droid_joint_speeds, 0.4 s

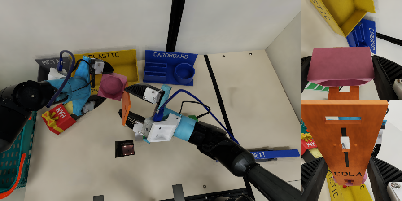R joints 23 80 -37 -51 -45 -6, 324 -6 253, 56 82 -7, 64 -38 67, 56. L joints -20 94 -81 -29 45 -58, 410 59 214, 47 -52 -71, 61 -38 69, 77. Camera 114 -36 706, 41 -7 -91, -13 -99 2

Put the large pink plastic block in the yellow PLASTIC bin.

[0.00, 0.00, 0.00, 0.00, 0.00, 0.00, 0.82, 0.02, -0.08, -0.01, 0.01, 0.09, -0.01, 0.60]
